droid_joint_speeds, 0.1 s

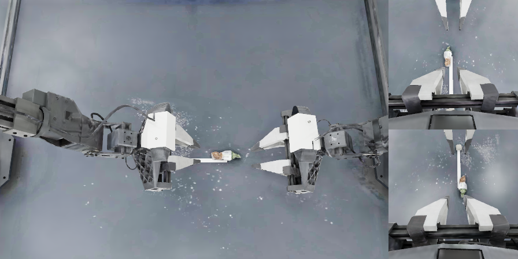R joints -1 0 68 2 -34 -2, -3 -136 62, -1 81 -59, 100 1 0, 27. L joints 1 14 41 2 -18 0, 3 5 66, 0 -80 -60, -100 0 0, 23. Camera -169 -9 788, 29 1 -96, 0 -100 -1

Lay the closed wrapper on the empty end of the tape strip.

done
